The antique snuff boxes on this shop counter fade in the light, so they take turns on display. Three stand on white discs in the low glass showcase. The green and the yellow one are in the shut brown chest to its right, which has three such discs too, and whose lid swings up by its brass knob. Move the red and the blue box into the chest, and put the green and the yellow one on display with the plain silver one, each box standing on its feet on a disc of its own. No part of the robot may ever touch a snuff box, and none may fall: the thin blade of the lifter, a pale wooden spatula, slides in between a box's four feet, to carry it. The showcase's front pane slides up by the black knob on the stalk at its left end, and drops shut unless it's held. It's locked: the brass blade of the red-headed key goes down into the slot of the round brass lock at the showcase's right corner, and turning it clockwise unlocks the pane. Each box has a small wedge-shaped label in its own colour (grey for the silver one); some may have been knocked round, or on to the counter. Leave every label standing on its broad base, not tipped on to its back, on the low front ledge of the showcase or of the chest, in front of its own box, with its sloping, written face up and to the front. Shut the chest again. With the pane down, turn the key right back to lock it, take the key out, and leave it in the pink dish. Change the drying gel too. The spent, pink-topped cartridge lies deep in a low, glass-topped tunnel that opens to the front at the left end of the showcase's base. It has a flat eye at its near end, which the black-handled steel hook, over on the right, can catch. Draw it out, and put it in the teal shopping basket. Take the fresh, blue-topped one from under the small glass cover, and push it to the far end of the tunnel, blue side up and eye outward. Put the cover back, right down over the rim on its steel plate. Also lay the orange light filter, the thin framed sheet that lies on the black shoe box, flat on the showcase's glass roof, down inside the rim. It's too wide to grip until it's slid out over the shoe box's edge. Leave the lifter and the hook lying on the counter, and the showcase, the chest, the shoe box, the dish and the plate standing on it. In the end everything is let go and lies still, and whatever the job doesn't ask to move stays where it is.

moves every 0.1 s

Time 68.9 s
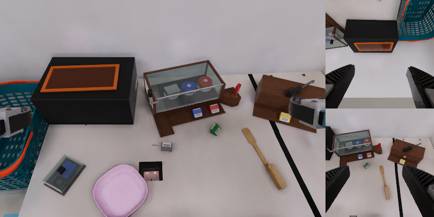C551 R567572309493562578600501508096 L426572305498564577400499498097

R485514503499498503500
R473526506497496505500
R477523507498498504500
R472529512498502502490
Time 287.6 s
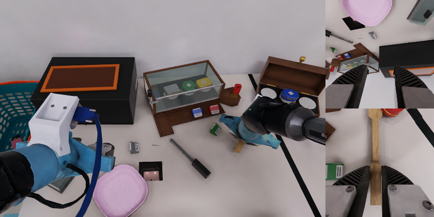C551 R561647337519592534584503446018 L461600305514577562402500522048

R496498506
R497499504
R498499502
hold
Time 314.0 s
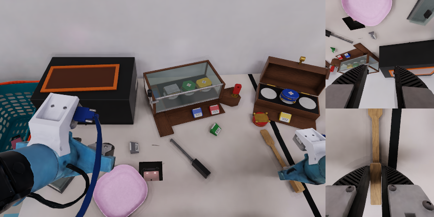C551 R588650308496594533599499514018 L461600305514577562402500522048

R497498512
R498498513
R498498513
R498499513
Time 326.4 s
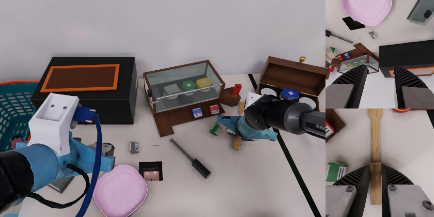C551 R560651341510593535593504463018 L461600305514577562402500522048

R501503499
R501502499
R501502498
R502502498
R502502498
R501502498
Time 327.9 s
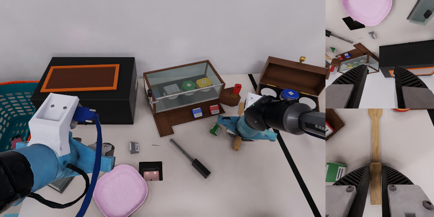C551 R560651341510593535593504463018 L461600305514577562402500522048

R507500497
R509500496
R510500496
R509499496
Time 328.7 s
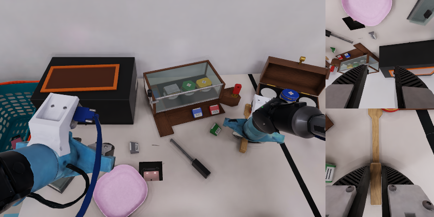C551 R565652339511593535593503464018 L461600305514577562402500522048

R505499498
R503499498
hold
hold
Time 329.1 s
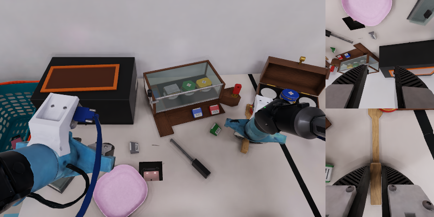C551 R566652339511593535593503464018 L461600305514577562402500522048

hold
hold
hold
hold
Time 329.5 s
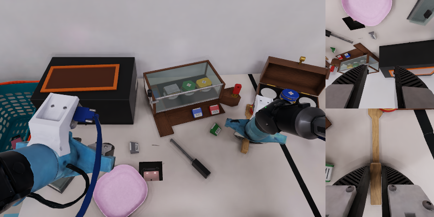C551 R566652339510593535593503464018 L461600305514577562402500522048

hold
hold
R499498499
R498496499501500499490
R499494499
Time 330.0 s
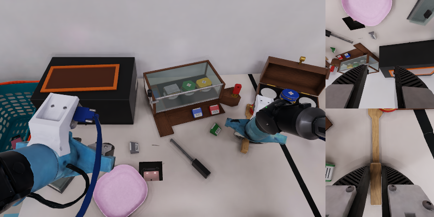C551 R565651339510593535593504463018 L461600305514577562402500522048

R501493499
R502492500
R501492501
R501491502
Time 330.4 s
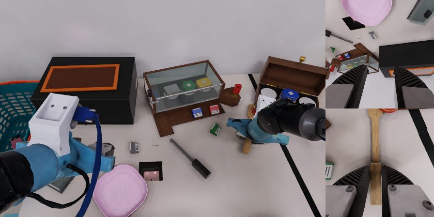C551 R566650337511593534592503462018 L461600305514577562402500522048

R500490502
R500490503
R500490504
R501490505
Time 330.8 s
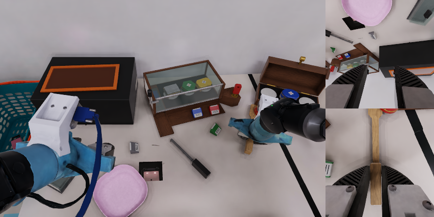C551 R567648336511593534592503462018 L461600305514577562402500522048

R501489505
R502489505
R502489505
R502489505
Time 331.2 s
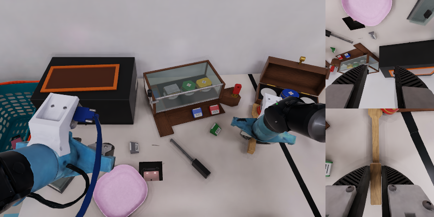C551 R569647336511593534592503462018 L461600305514577562402500522048

R502490505
R502490505
R502490505
R502489505
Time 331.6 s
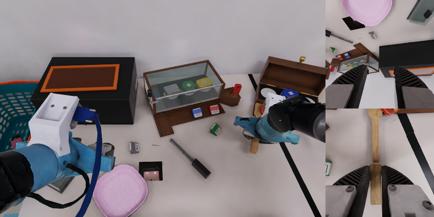C551 R570645335511593534592503462018 L461600305514577562402500522048

R503489505
R503490505
R503490505
R502490505
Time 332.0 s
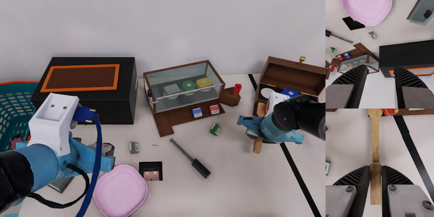C551 R572644334511593534592503462018 L461600305514577562402500522048

R502490505
R503491505
R503491504
R504491504
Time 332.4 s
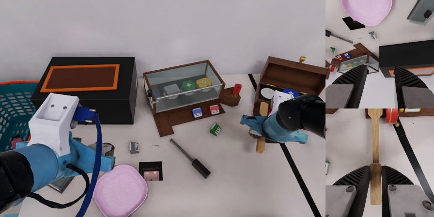C551 R573642334511593534592503462018 L461600305514577562402500522048

R504492504
R502494504
R499495504
R498495505
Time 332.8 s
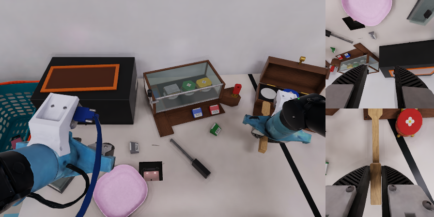C551 R575641334511593534592503462018 L461600305514577562402500522048

R498496505
R498496505
R498496505
R498496504
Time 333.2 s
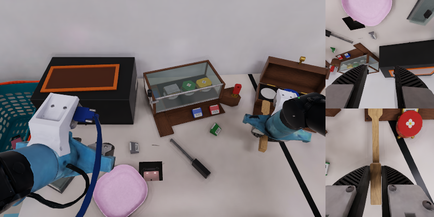C551 R575641334511593535593503463018 L461600305514577562402500522048

R498498502
hold
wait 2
R491503493499507499490
R482505486499513499490
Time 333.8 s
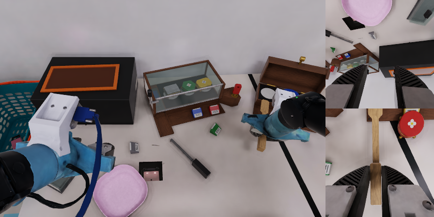C551 R572641334512593535592503461018 L461600305514577562402500522048

R477508480498519499490
R478510476498521498490
R480513473497522497490
R482516472497521497490
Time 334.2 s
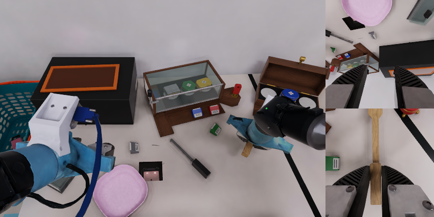C551 R562642329518593532581504442018 L461600305514577562402500522048

R492521479497515497490
R501524485498510497490
R509525491498505497490
R511523495498502497490
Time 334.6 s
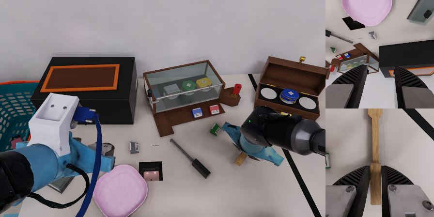C551 R561647325523593528574501433018 L461600305514577562402500522048

R511517499
R512512500
R514508501
R514508501
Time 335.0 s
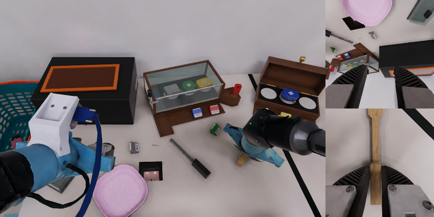C551 R563649325523593528574502432018 L461600305514577562402500522048

R511507499
R508507498
R508506495
R510506493
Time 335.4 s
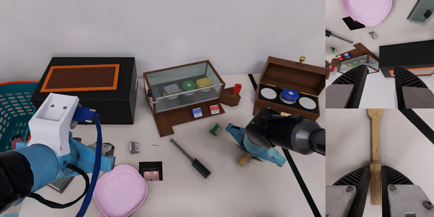C551 R565650325524593527574501432018 L461600305514577562402500522048

R512506492
R512505492
R511503493
R511503493
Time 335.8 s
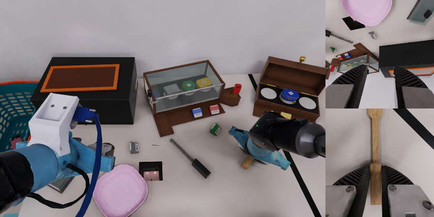C551 R567651323524593527574500432018 L461600305514577562402500522048

R511503492
R511503492
R512503492
R512503492
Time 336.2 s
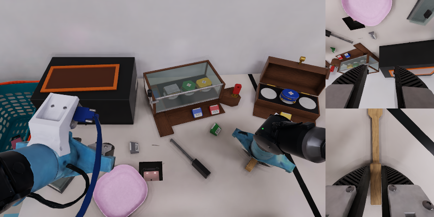C551 R569651322524593527574501433018 L461600305514577562402500522048

R511503492
R511503492
R511503492
R511504492
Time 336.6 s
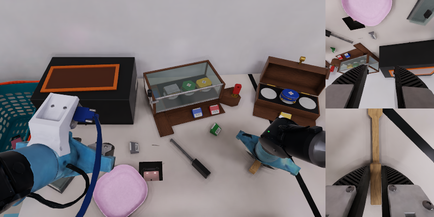C551 R572650320524593527574501433018 L461600305514577562402500522048

R510504491
R510504491
R511503491
R511503492
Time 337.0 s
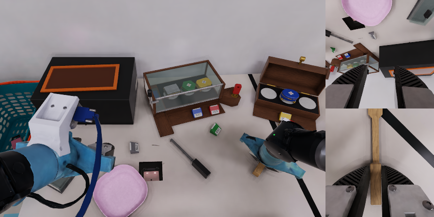C551 R574651318524593527574500433018 L461600305514577562402500522048

R508503494
R506504495
R504504496
R504504496
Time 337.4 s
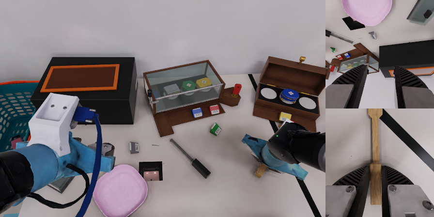C551 R575651317524593527574500433018 L461600305514577562402500522048

R503503496
R503503497
R503503497
R502502499
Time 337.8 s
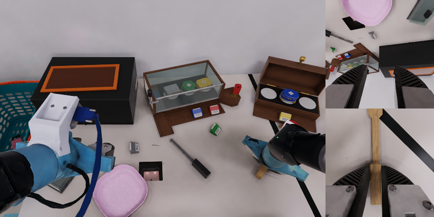C551 R575651316524593527574500433018 L461600305514577562402500522048

hold
hold
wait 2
R502500499
R505500498
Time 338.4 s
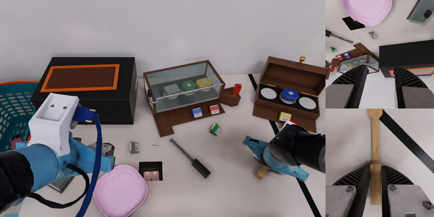C551 R576651316525593527574500433018 L461600305514577562402500522048

R507500497
R507500496
R506500497
R506500497
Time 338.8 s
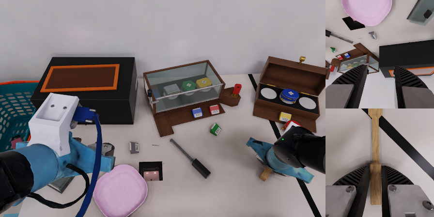C551 R578652315525593526574499433018 L461600305514577562402500522048

R506499497
R506499497
R506499496
R506500496
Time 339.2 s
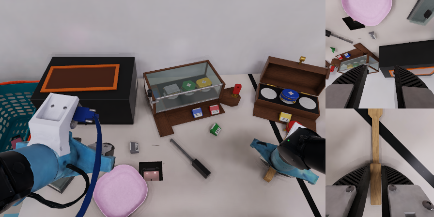C551 R581651314525593527575499434018 L461600305514577562402500522048

R503500497
R500500498
R498500499
R498500499
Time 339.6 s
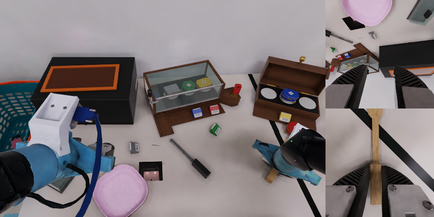C551 R582651314525593527575498434018 L461600305514577562402500522048

R498500499
R498500499
hold
hold
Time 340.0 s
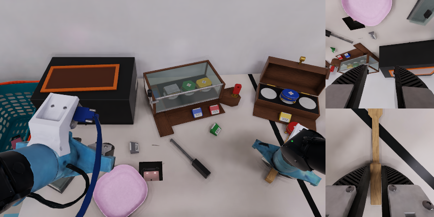C551 R581651314525593527575499433018 L461600305514577562402500522048

hold
hold
R502500500500497500490
R505500499500495500490
R507500498500494500490
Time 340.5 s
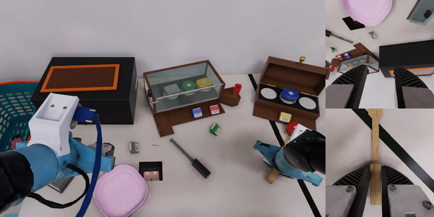C551 R582651313524593527576499436018 L461600305514577562402500522048

R507500498500493500490
R507500498500493500490
R507500499500493500490
R507500500500493500490
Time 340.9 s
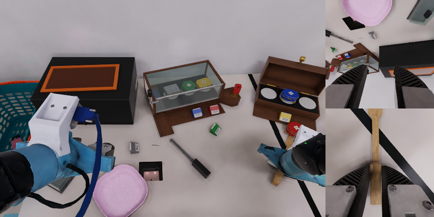C551 R585651312521593529581499441018 L461600305514577562402500522048

R507501501500494500490
R506501503500495500490
R505501505500497500490
R504501506
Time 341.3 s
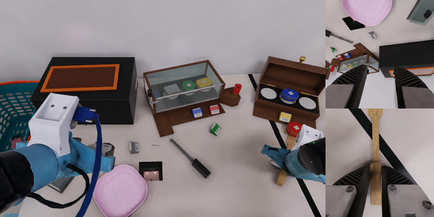C551 R587651313520593530584500445018 L461600305514577562402500522048

R504501507500498500490
R505500508
R505500509
R505500509500499500490
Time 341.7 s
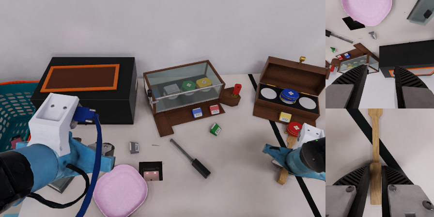C551 R588652314520593530585499447018 L461600305514577562402500522048

R505500510
R503500508
R502500506
R501500505
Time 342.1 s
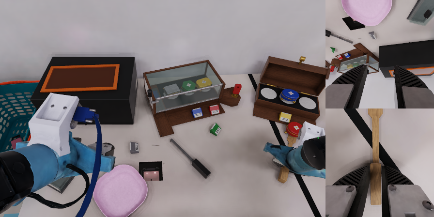C551 R589652315519593530585499447018 L461600305514577562402500522048

R501500505
R500498504501499500490
R500495504
R499492502501499499490
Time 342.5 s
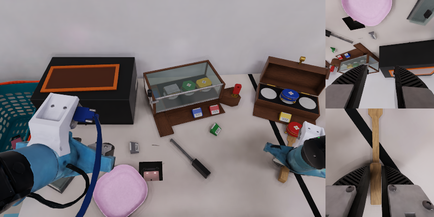C551 R589652315519593530585499448018 L461600305514577562402500522048

R498489501502500499490
R497486498
R497485497
R498488498
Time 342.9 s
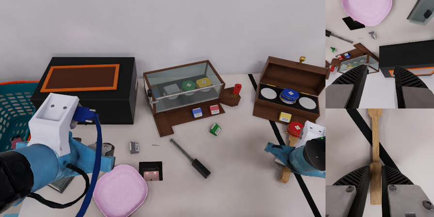C551 R589649314520593531585499448018 L461600305514577562402500522048

R498491501
R499494503
R499495504
R499495504
R499495504
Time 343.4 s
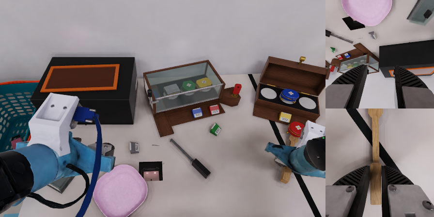C551 R588648313520593531585499448018 L461600305514577562402500522048

R499495504
R500497502
hold
hold
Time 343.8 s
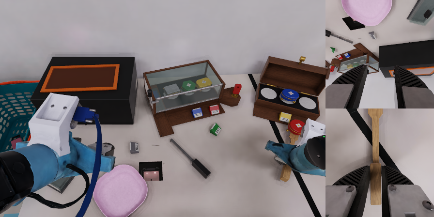C551 R588647314520593532585499448018 L461600305514577562402500522048

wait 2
R499492500500499500490
R498484500499498500490
R491477505499495500490
R484475510498492501490
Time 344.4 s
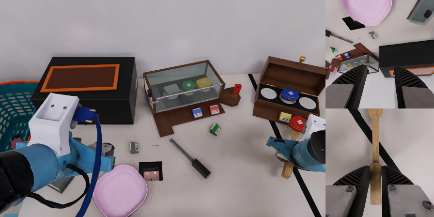C551 R587642315519593532586500449018 L461600305514577562402500522048

R475482519498490501490
R469489526499489500490
R471496532499490500490
R476499536499491499490
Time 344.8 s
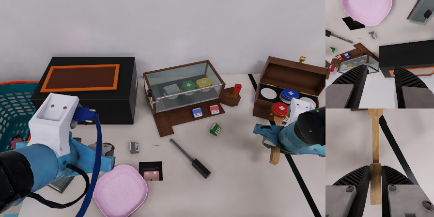C551 R578637324514593533591501459018 L461600305514577562402500522048

R491501539499494499490
R502502541499496499490
R509504540499497499490
R512504540
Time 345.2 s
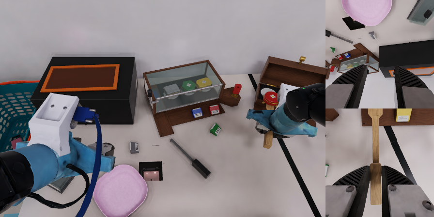C551 R578637336514594532593500462018 L461600305514577562402500522048

R513504537
R512505534
R511505531
R511505529
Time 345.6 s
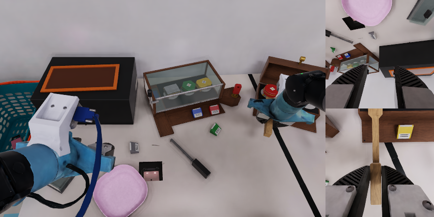C551 R581639346513594531593499463018 L461600305514577562402500522048

R508503520
R504502512
R502506506
R502510504
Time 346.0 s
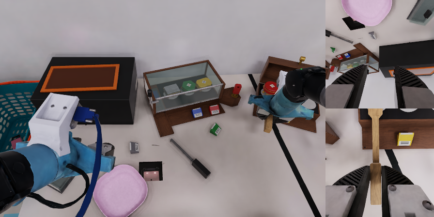C551 R582639350513594532593500463018 L461600305514577562402500522048

R502512503499499500490
R502513502
R502511500
R502507501
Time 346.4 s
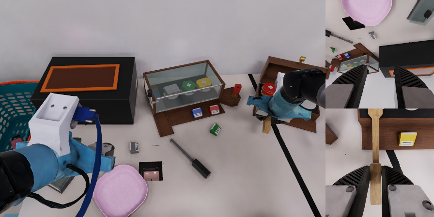C551 R582641350513594531593499463018 L461600305514577562402500522048

R502505501
R502505501
R502505501
R502505501
R502504500
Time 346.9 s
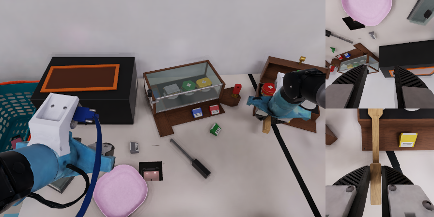C551 R583642351513594531593499463018 L461600305514577562402500522048

R501503499
R501502499
R500502499
R500502499
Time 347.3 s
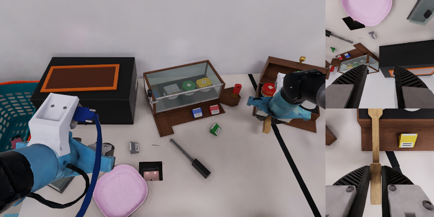C551 R583642351513594532593499464018 L461600305514577562402500522048

hold
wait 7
R500501499
R500503499
R500502499
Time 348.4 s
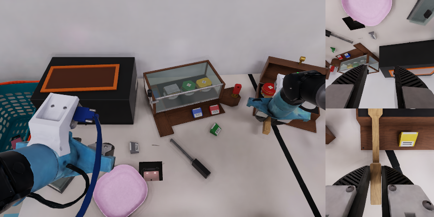C551 R583643350513594531593499464018 L461600305514577562402500522048

hold
hold
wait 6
R498500496
R496500492
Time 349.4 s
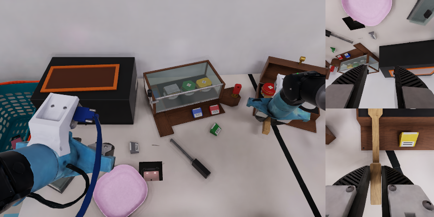C551 R583643350513594532593500464018 L461600305514577562402500522048

R493500484
R492499478
R491498474
R490498474
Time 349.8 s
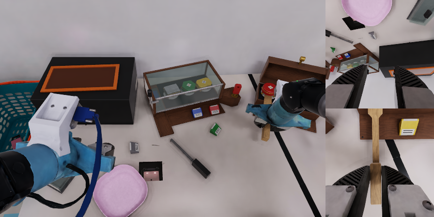C551 R580643344513594531593500463018 L461600305514577562402500522048

R491494476
R492491479
R495491487
R498493494
